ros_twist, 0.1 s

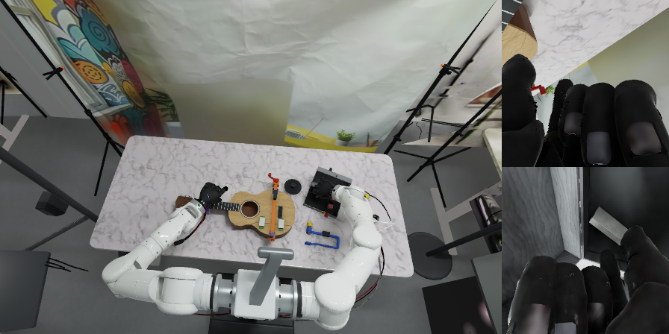R 565 -314 42, -16 19 -97, -79 -62 1, 18, tips 22 -141 205, 32 -151 189, 12 -122 113, 25 -126 115, 25 -115 98. L 472 198 162, 21 -42 -88, 91 -25 34, 34, tips -19 146 192, -7 180 197, -9 130 109, -4 126 98, 9 126 85. Camera -80 13 1416, 50 3 -87, 7 -100 0

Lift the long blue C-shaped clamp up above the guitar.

right_twist: {linear: {x: -0.059, y: -0.002, z: 0.132}, angular: {x: 0.00, y: 0.00, z: 0.00}}
right_gripper: {position: 0.022}
right_thumb: {thumb_x: 0.000, thumb_y: 0.000, thumb_z: 0.000}
right_index: {index_x: 0.000, index_y: 0.000, index_z: 0.000}
right_middle: {middle_x: 0.000, middle_y: 0.000, middle_z: 0.000}
right_ring: {ring_x: 0.000, ring_y: 0.000, ring_z: 0.000}
right_little: {little_x: 0.000, little_y: 0.000, little_z: 0.000}
left_twist: {linear: {x: 0.000, y: 0.000, z: 0.000}, angular: {x: 0.00, y: 0.00, z: 0.00}}
left_gripper: {position: 0.036}
left_thumb: {thumb_x: 0.000, thumb_y: 0.000, thumb_z: 0.000}
left_index: {index_x: 0.000, index_y: 0.000, index_z: 0.000}
left_middle: {middle_x: 0.000, middle_y: 0.000, middle_z: 0.000}
left_ring: {ring_x: 0.000, ring_y: 0.000, ring_z: 0.000}
left_little: {little_x: 0.000, little_y: 0.000, little_z: 0.000}
